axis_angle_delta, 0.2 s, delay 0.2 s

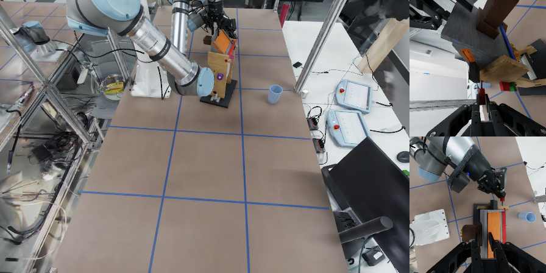R 411 -25 400, 5 7 -100, 97 -24 3, 29. L 525 81 313, 59 -68 -43, -48 14 -87, 17. Camera 414 -1141 1008, -3 58 -82, 100 6 0

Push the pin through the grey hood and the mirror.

right position: 0.0 0.0 0.0; gripper: 2.9
left position: -0.1 -0.5 0.0; rotation: -0.35 0.18 -0.92 0.1; gripper: 0.0
